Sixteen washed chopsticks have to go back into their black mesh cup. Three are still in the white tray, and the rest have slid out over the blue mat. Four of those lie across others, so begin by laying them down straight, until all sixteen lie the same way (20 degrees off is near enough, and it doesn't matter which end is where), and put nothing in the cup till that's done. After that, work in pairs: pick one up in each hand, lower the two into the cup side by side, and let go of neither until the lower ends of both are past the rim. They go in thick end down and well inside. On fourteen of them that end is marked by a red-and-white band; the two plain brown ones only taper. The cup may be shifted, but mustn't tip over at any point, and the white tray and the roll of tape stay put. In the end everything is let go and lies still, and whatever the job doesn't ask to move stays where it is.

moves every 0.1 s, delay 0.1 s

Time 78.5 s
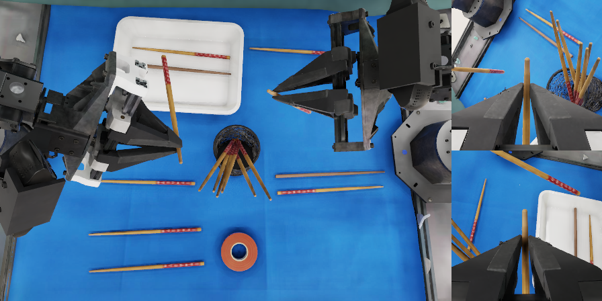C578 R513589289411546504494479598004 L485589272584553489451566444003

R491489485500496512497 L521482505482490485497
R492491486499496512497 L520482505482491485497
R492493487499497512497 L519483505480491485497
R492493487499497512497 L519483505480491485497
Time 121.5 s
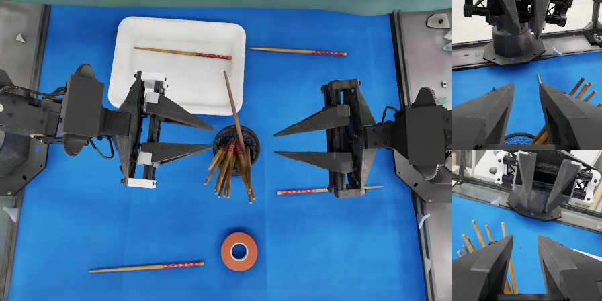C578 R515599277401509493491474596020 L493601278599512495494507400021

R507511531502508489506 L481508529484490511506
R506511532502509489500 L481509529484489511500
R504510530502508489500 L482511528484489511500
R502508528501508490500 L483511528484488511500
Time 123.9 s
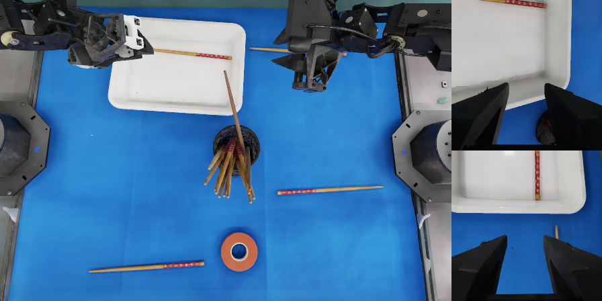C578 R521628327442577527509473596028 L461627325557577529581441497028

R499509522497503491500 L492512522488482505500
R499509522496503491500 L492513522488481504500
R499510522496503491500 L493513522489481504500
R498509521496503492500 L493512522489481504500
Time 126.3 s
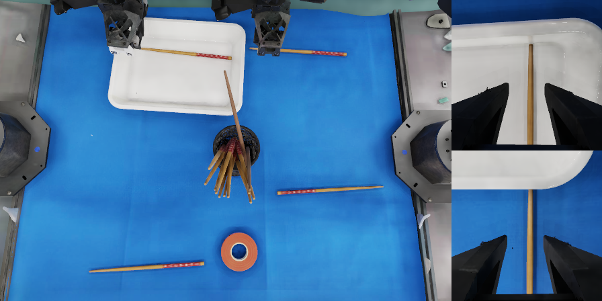C578 R521658350501600500504500600028 L449657348500600500510500599028

R499501505 L499507504
R499502505 L498507503
R500501505 L497508502
R501499504 L497506502
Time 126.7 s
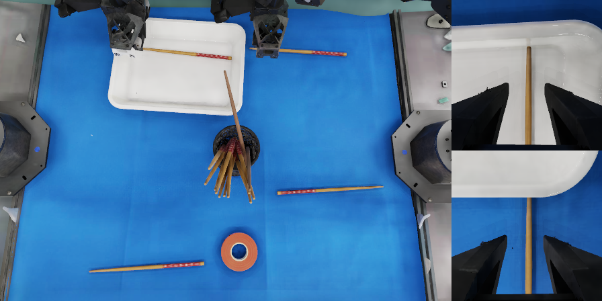C578 R521661350501600500504500600028 L449659349501600501510499599028

R501497504 L496504501
R502496504 L496502501
R502496503 L496501501
R502495503 L495501501
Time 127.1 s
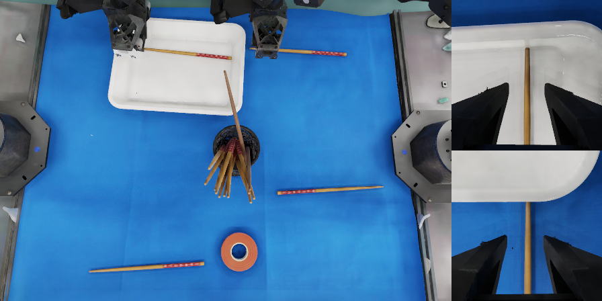C578 R520661351501600500504500600028 L449660349501600501510499600028

R502496503 L495501500
R502495503 L496501500
R501496502 L498500501
R500496501
R499496501
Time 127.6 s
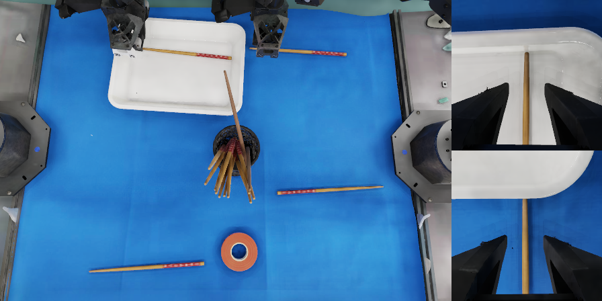C578 R521661351501600500504500600028 L448660349500600500509500600028

R499496501
R499496501
R499496501
R499497501
R499498500
hold
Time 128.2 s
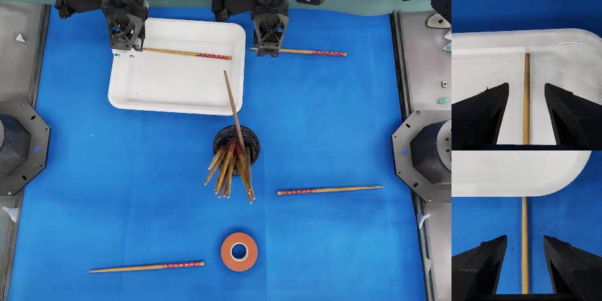C578 R521661351501600500504500600028 L448660349500600500509500600028

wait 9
R500506500 L500505500
R500510500 L500509500
R501512499 L501511500
R502515499 L500511500
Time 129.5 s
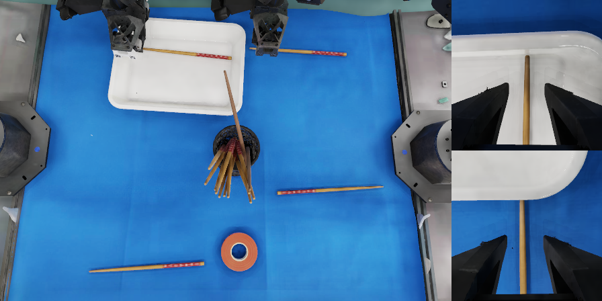C578 R520660352499600501504499600028 L448662349500600500509500600028

R503518497 L500510500
R503516498 L500507499
R503516497498500498500 L501505499
R502517496498500498500 L501505498
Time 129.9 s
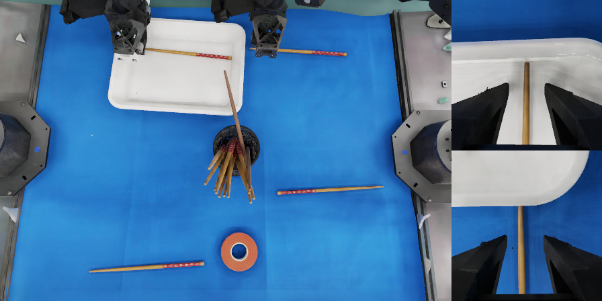C578 R520662352498600502504498600028 L448665349500600500509500600028

R501518496498500498500 L502505498
R502516495498500498500 L502503498
R503513497 L501502498
R503511496498499498500 L502501498
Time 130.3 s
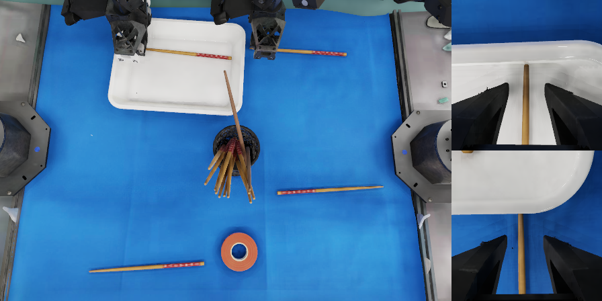C578 R519664352498600502505498600028 L448666349500600500509500600028

R504511497498500497500 L502501497
R503511496498500497500 L502500498
R502507497
R501504498 L501501498
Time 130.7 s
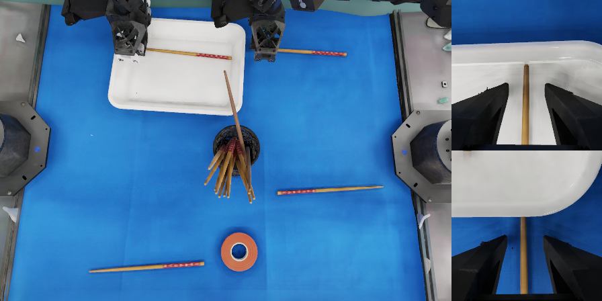C578 R520666352500600500504500600028 L448666349500600500509500600028

R501502499 L501500499
hold
hold
R500500500500500500485 L500500500500500500486
R500499499500499500485 L500499499500501500486
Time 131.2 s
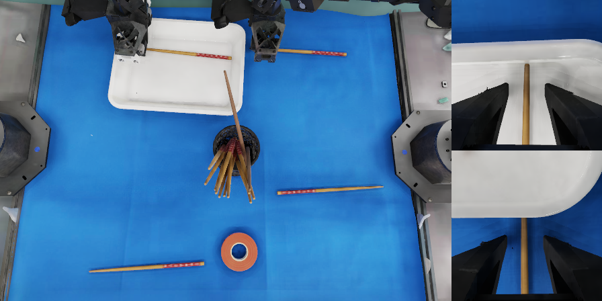C578 R520667351500600500504500600025 L449666349500600500509500600025

R500499501500500500477 L501498499500501500477
R500499502500501501485 L500499500500500500484
R500499502
R500499503
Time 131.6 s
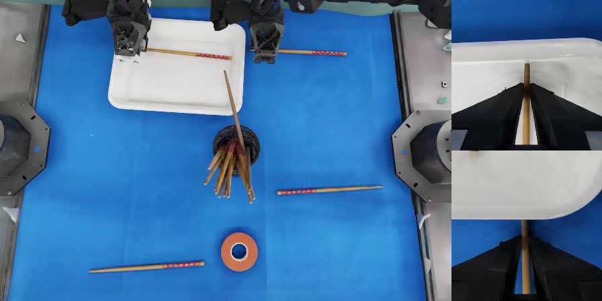C578 R520667350500600500504500600004 L449666349500600500509500600003

R501499503
R501499502
R500499502 L500492500
R500500502 L500485500
R502493502 L500479501
R505488501 L502476502
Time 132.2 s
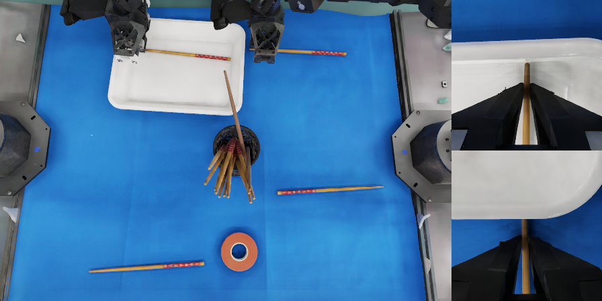C578 R520667351500600500504500600004 L448664348499600499509501600003

R508475499502501501497 L504466502503504497498
R508462497503501503497 L505457501505509495498
R506452494505501507497 L507450497508515493498
R506450492506502508497 L506449494509518492498
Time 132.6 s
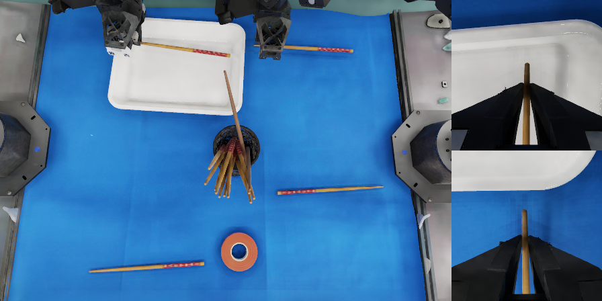C578 R523660350498600501505499600004 L448654347502600501515499599003

R503452489507502509497 L505451489510520492498
R502453486507501510497 L503454486509520493498
R499455483507500510497 L504456483509521493498
R498457480507498510497 L505458482509521493498
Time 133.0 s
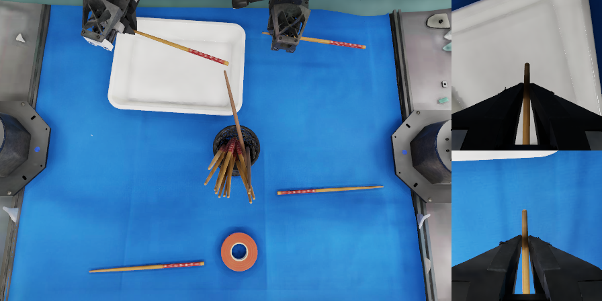C578 R525645348488599508508493599004 L450638343512599510538487591003

R496459479507498510497 L506461480509521494498
R496461478506498510497 L507462479509521494498
R495463477505497509497 L508464478510521494498
R494465477505497509497 L509465478510521494498
